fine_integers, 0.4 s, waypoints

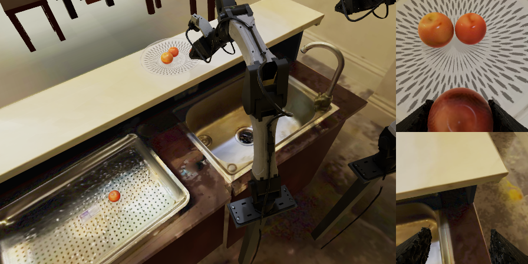R 446 -261 366, 81 3 -59, 4 -100 0, 51. L 487 282 292, 53 53 -66, 66 -75 -7, 45. Camera -278 487 814, 62 -15 -77, -31 -95 -6
44578,-26052,36554,-27855,-498,-14118,5126,48742,28214,29183,-24293,-8787,-10563,4459

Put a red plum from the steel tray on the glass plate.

44569,-26028,36554,-27855,-499,-14104,5117,50815,30232,30211,-23347,-9441,-11845,4270
